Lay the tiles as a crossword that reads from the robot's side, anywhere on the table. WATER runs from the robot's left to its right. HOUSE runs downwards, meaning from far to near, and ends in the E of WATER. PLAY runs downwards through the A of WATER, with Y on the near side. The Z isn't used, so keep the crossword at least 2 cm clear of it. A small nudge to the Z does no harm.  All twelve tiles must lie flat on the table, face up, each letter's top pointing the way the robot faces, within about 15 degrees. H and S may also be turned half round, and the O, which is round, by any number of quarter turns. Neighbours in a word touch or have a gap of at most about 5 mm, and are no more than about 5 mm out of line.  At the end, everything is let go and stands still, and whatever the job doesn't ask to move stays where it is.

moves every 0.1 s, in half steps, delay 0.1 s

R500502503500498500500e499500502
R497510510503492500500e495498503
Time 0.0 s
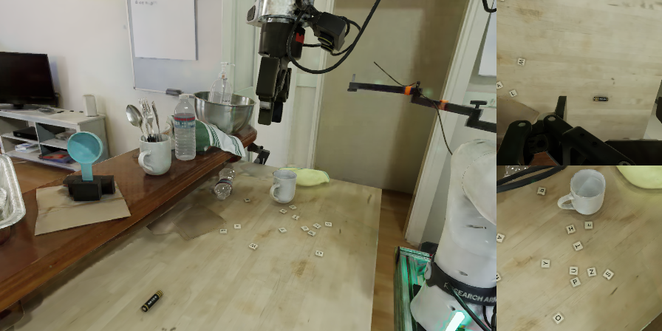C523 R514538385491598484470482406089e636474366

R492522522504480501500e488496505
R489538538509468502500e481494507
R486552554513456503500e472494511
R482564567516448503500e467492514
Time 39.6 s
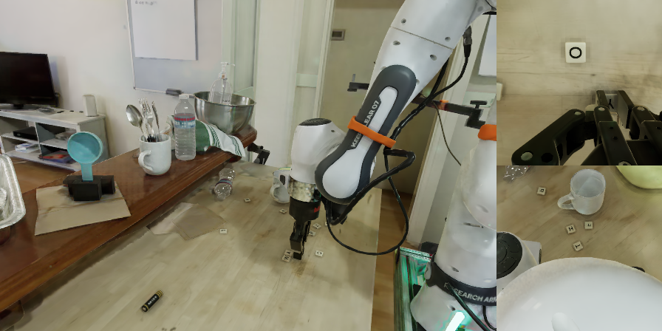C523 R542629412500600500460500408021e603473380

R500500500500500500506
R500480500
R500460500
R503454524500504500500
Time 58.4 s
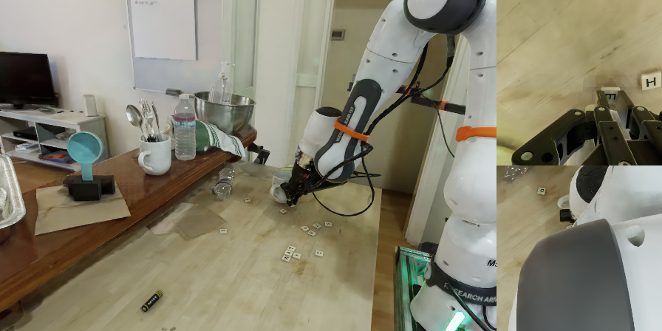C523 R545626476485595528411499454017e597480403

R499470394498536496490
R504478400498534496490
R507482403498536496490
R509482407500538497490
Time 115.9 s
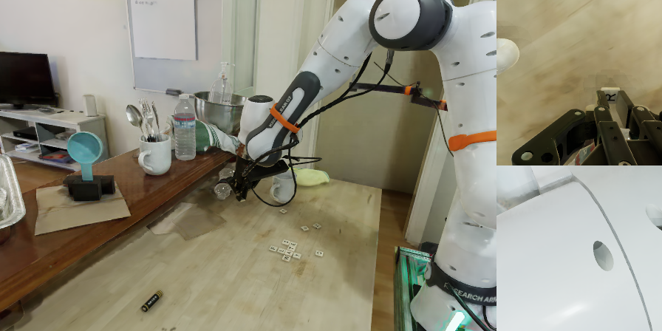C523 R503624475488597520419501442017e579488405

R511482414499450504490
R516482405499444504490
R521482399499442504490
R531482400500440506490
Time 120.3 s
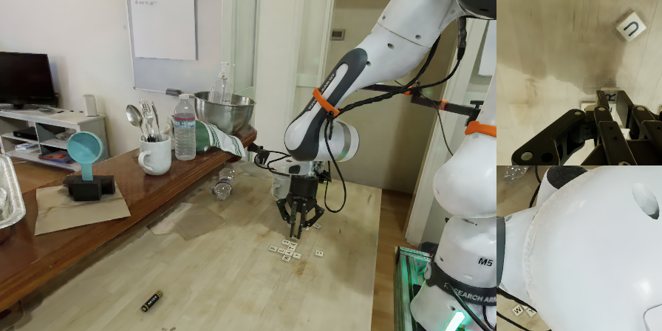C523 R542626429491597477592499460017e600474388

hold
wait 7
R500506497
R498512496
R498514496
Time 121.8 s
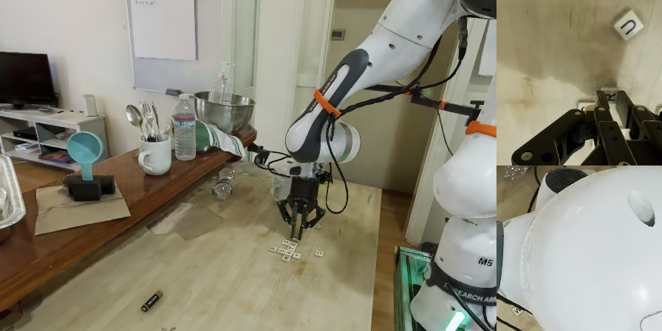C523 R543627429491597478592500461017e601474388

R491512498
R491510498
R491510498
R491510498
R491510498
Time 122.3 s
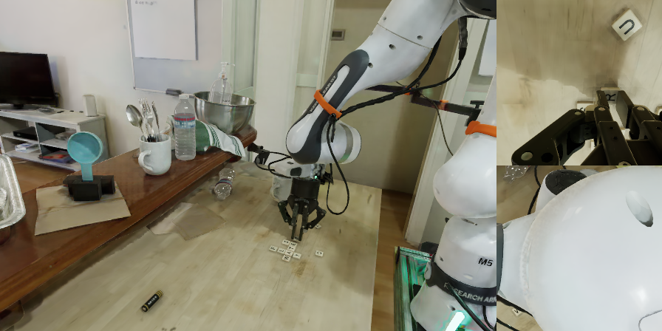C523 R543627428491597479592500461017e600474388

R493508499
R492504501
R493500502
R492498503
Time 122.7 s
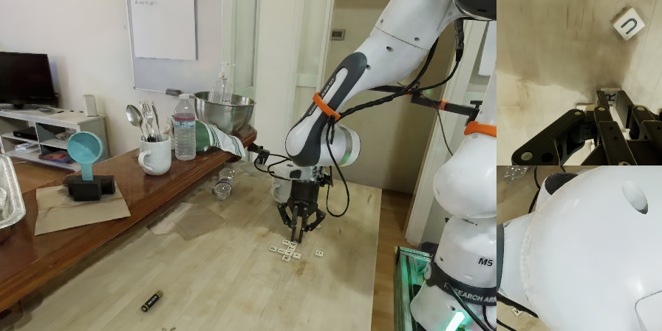C523 R543629428491597478592499461017e600475389

R495498503
R496498502
hold
hold
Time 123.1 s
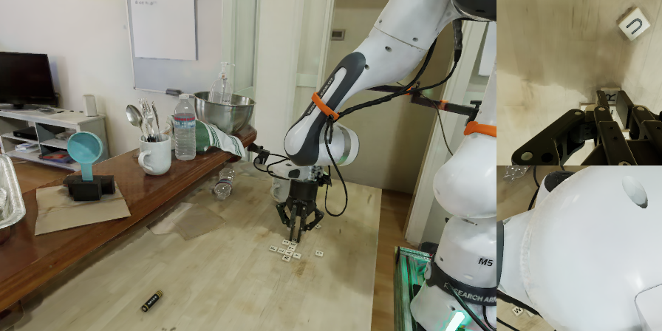C523 R542629428491597478592500461017e599475390

hold
hold
R501498498500500500515
R501498498500500500515
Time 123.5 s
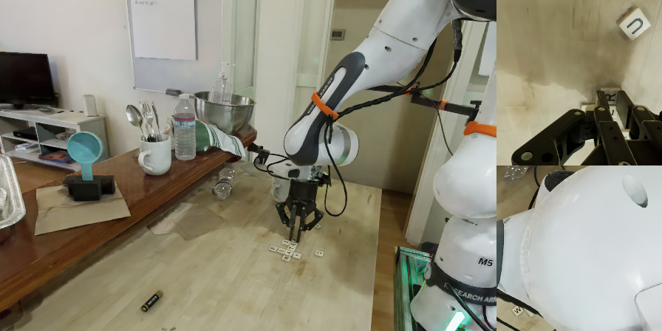C523 R542629428491597478592500460017e599475390

R503498500500500500515
R503498500500500500506
R503478500
R503458500
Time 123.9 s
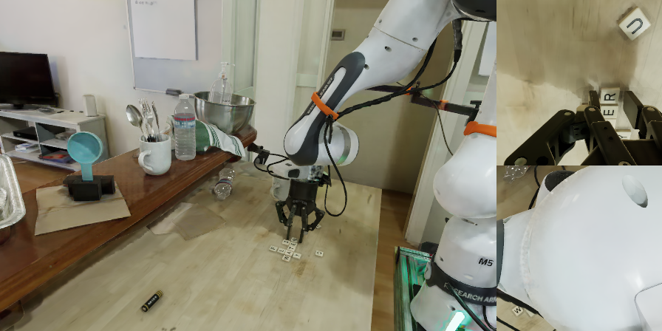C523 R542628429490597478592500460032e600475389

R508452507504514498500
R514450517508528497500
R525462527512540492500
R536476531513544490500
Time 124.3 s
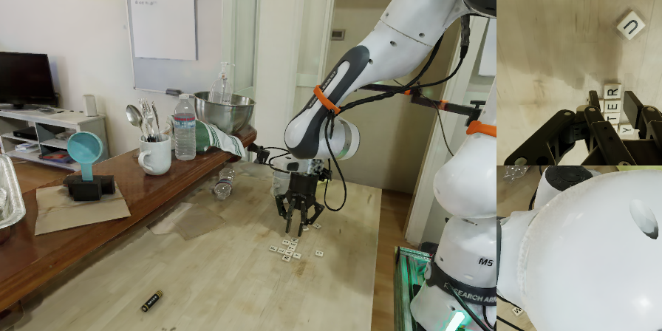C523 R541624431489597481588501452032e601474386

R544488535513548488500
R546496542515548486500
R546502545516548485500
R543504545516548485500
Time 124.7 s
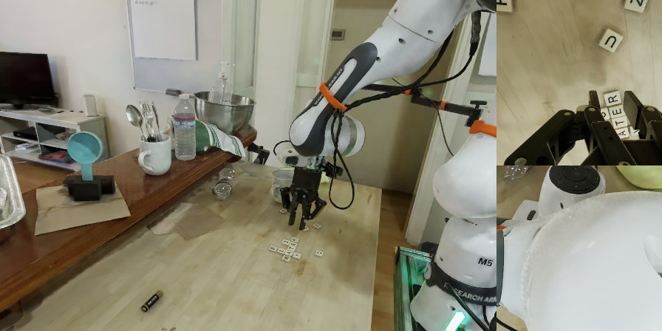C523 R544622435489599487573499432032e603473383

R540508540517548483500
R535512536514546483500
R527512523512532486500
R521514521510530488500
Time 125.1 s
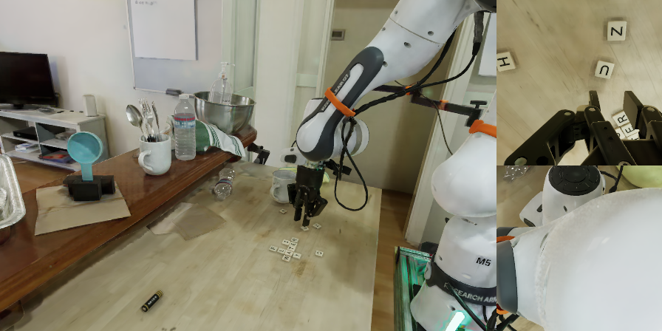C523 R548622441494600494554498416032e603473383

R517516520509530489500
R514516517509528489500
R510520513507518492500
R505522510505508497500
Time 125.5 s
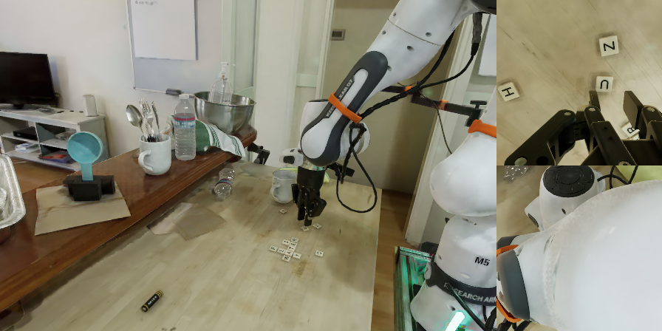C523 R550623443499600498540499408032e603473385

R501524508
R499524507
R500520506
R499514504
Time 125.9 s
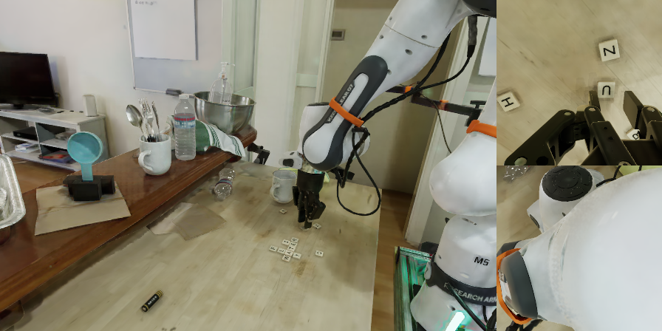C523 R551626444500600499537499407032e602474387

R500508506
R499506507
R499504507
R499504507
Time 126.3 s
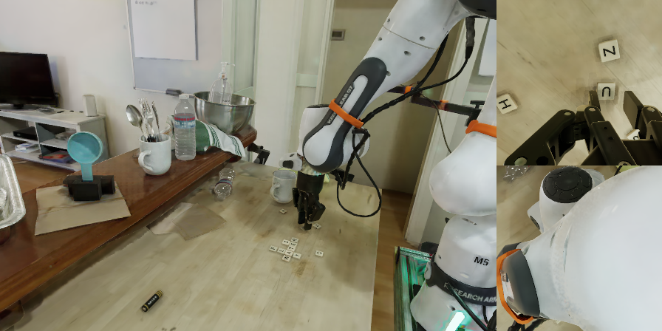C523 R551626444500600499537499407032e602474389

R499504504
R500504503
hold
hold
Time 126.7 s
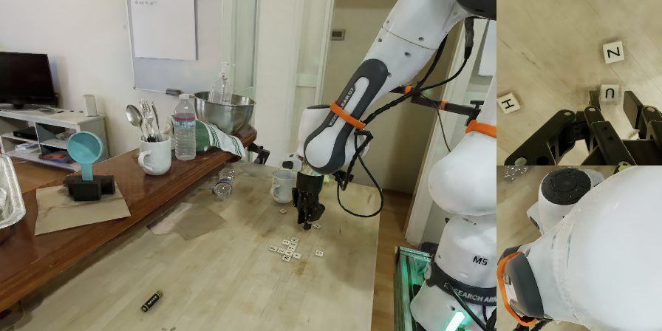C523 R551627444500600500538500408032e602474389

hold
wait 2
R500506500
R500512500500498500500
R500510500
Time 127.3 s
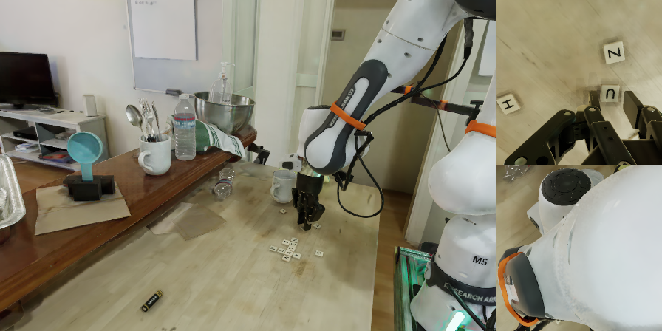C523 R551627444500600500539500408032e602474390

R501510498
R503508500
R503506500
R506506500
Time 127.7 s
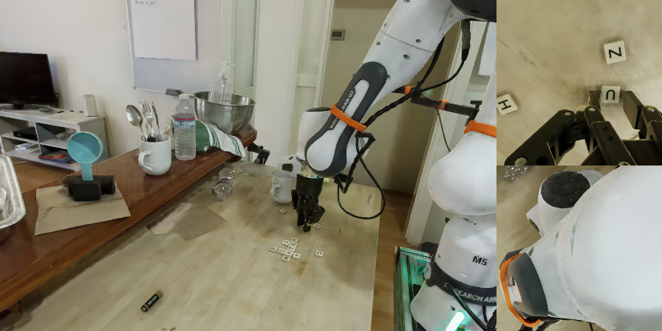C523 R551628444500600500539500408032e602475391

R506504500
R506504500
R504502501
R504502501
R504502501
R504502501
R504502501
R504502501
R504500501
hold
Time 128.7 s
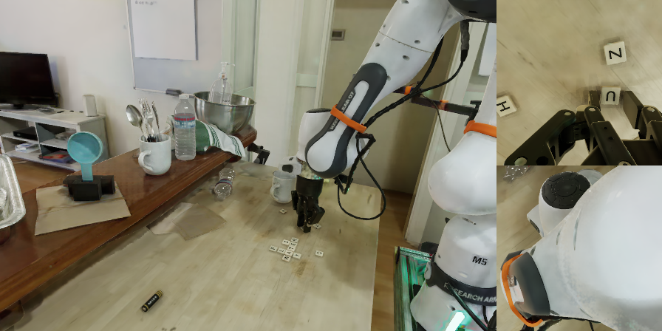C523 R551629444500600500539500408032e601475392

hold
hold
hold
hold
R500500497500500500469
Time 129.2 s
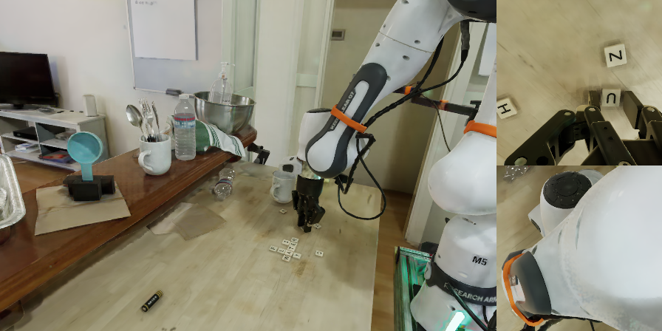C523 R551629444500600500539500408032e601475392

R500500497500500500469
R500500497500500500472
R500500497500500500482
R500500497500500500483
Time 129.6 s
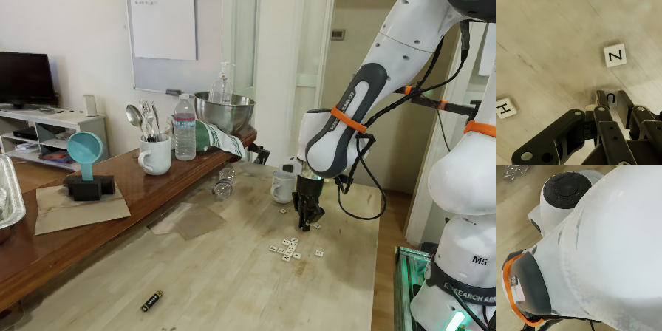C523 R551629444500600500539500408017e602475392

R500500497500500500483
R501480498500500500483
R501458498
R488450490500516500490
R477446478500530497490
R460458463498542496490
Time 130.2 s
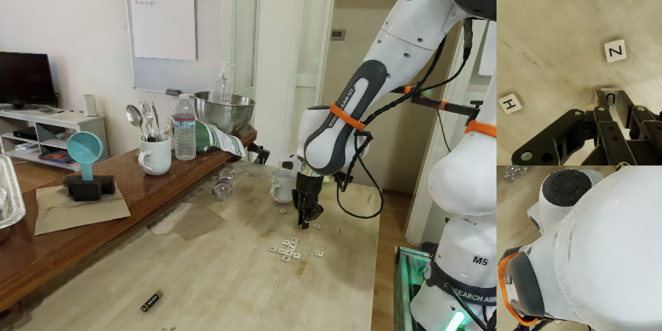C523 R550626444499600501535501406017e602474389

R444470452497548497490
R437480448497552497490
R435486450496554499490
R438488455494556498490
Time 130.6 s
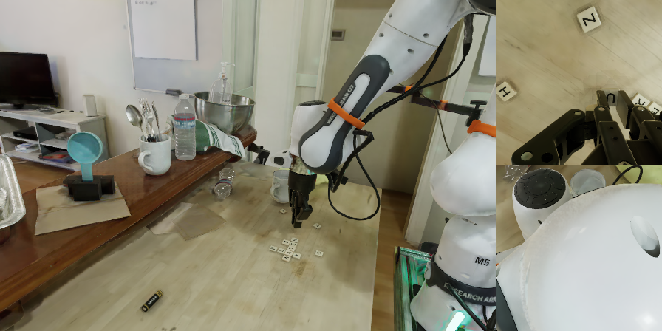C523 R543623439499600502514502401017e602474384

R442490460494556498490
R446496464494556498490
R452502470494552498490
R464504477494540498490
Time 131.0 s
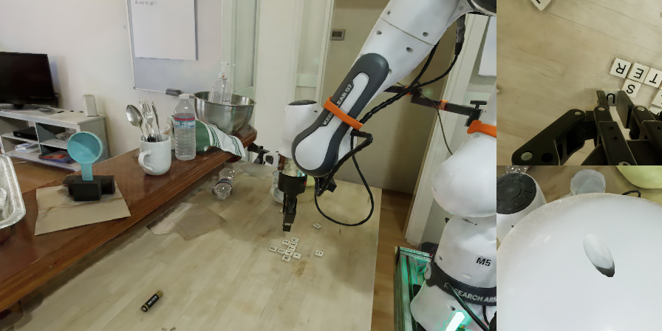C523 R535622433498600502486502401017e600474384

R469506484494536495490
R472508487495534496490
R472508487495532496490
R476506488495524496490
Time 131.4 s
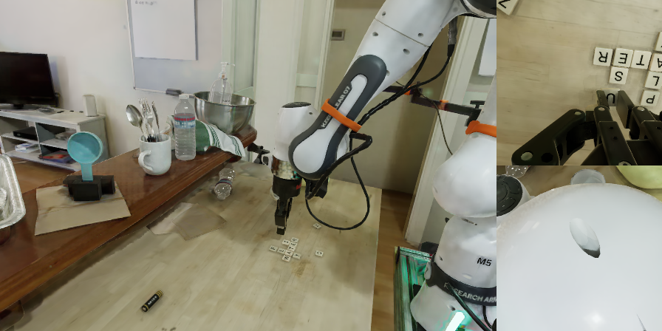C523 R532623430499600502468501405017e599474385

R481508492495516496490
R484512497497508497490
R489516498497504497490
R487516500
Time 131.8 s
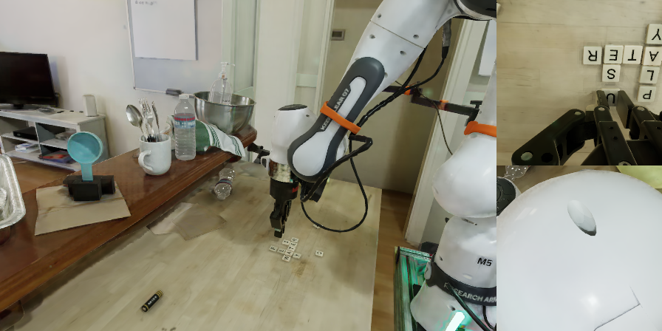C523 R531625429500600501461501408017e598475388

R487512502
R488508505
R488502508
R488500508
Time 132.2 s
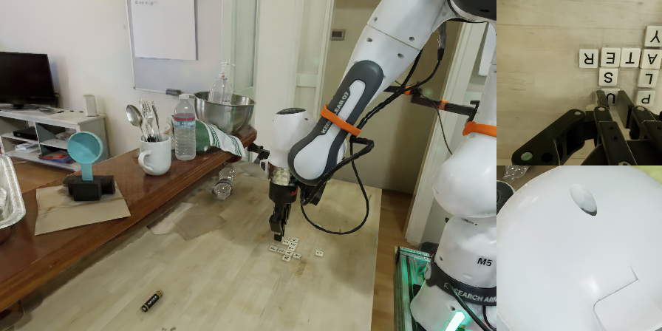C523 R531627428500600501461501408017e597475390

R489500509
R491500508
R492500506
R496502505
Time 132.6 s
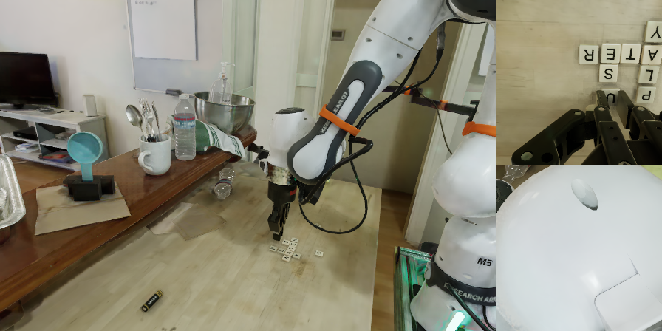C523 R529626429500600501461501408017e597476390

hold
hold
hold
hold
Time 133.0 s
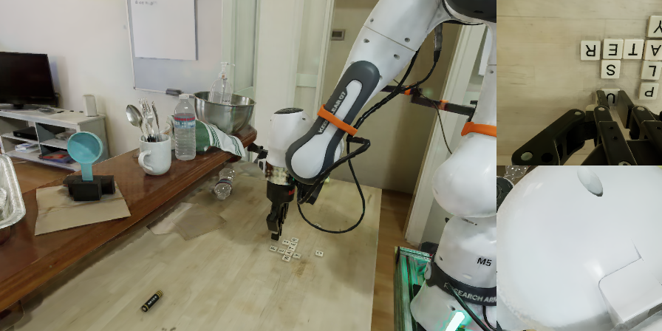C523 R529627429499600500460500408017e597476392

R503496497
R503496497
R501496498
R501496498
hold
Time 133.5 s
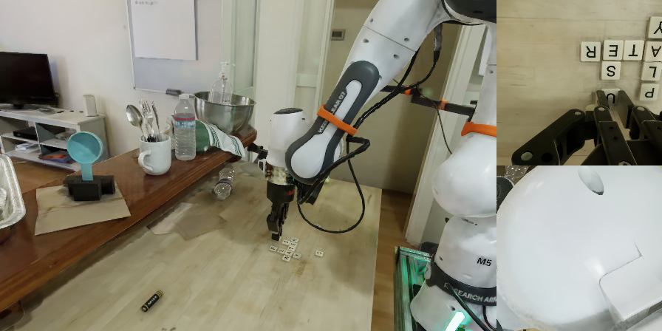C523 R529627429500600500460500408017e597476392

hold
hold
hold
hold
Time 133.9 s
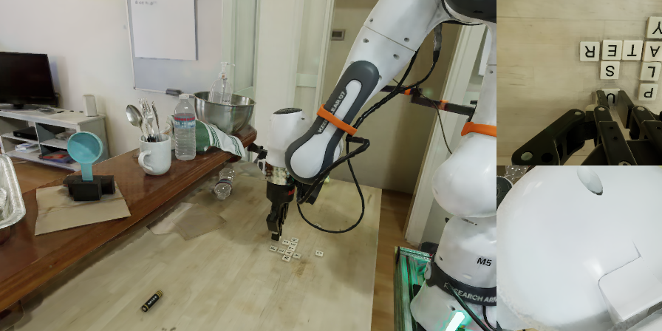C523 R529627429500600500460500408017e597476392

R504504501
R504510501
R506512500
R507514498
R511516496
R510516495
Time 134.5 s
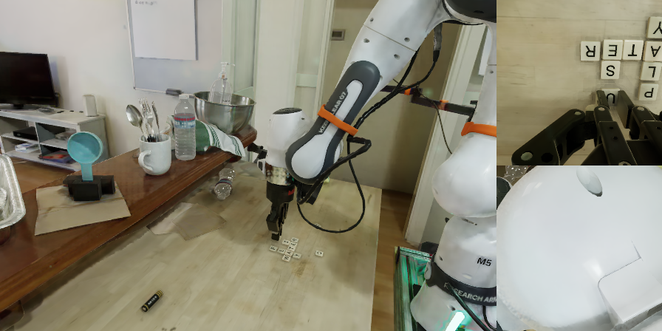C523 R529627429501600501460501408017e597476392

R508516497
R507514498
R506514500
R504514498
R504514498
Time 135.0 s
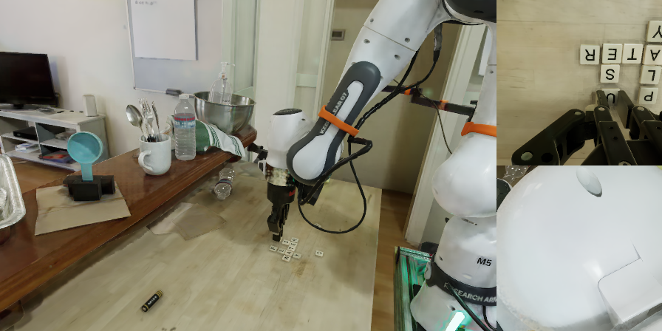C523 R530627429501600501460501408017e597476392

R503512500
R499510502
R496506502
R497502500
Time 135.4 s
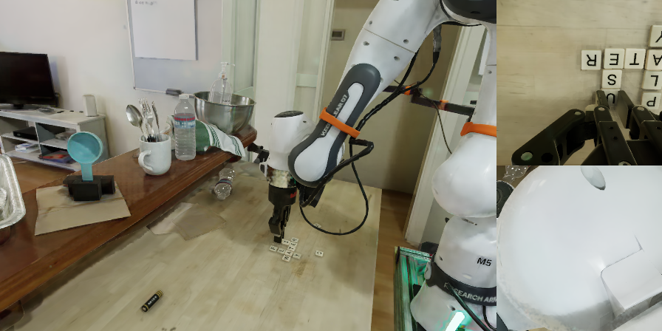C523 R531629429501600500460500408017e596476393

hold
hold
hold
hold
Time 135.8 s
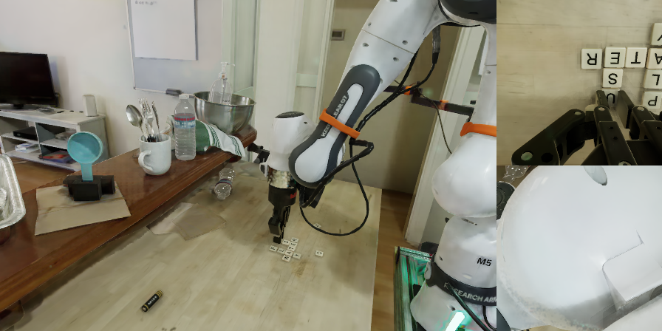C523 R530629429500600500460500408017e596477393

R498498499500500500514
R498498499500500500514
R498498499500500500514
R500498500500500500506
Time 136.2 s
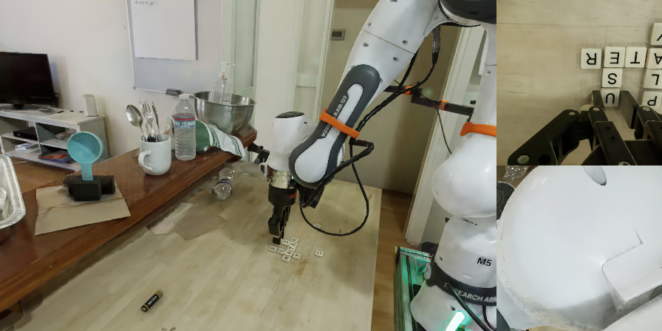C523 R530629429500600500460500408029e596477393

R500478500
R500460500
R516452493
R536450483
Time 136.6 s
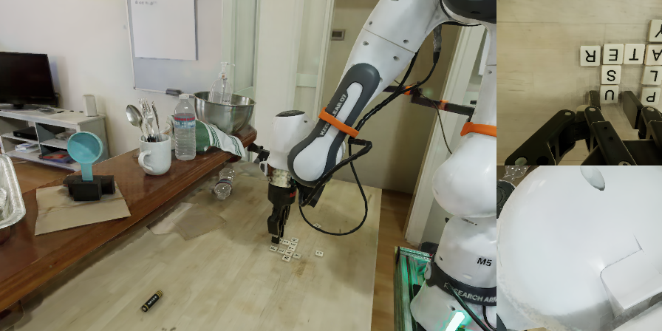C523 R529628429499600500459499409032e597476391

R563460467
R582472457500494494500
R589480455500494494500
R590484456501494496500
